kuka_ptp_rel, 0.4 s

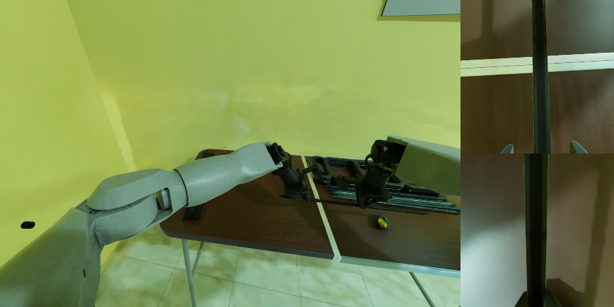R joints -86 -66 93 92 -3 -37 82, 598 -393 101, 0 1 -100, 98 -19 -1, 7. L joints 80 13 -89 -68 41 28 56, 634 -212 104, -14 -63 -77, -98 22 0, 30. Torso joints -432. Base. Camera 149 60 583, 86 -1 -52, -1 -100 -1

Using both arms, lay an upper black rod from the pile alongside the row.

R: PTP_REL {A1 0.00, A2 -2.77, A3 0.17, A4 -3.02, A5 0.00, A6 5.60, A7 0.00}
R: GRIP(0.0)
L: PTP_REL {A1 1.45, A2 2.01, A3 0.73, A4 -2.08, A5 0.34, A6 0.88, A7 1.07}
L: GRIP(30.5)
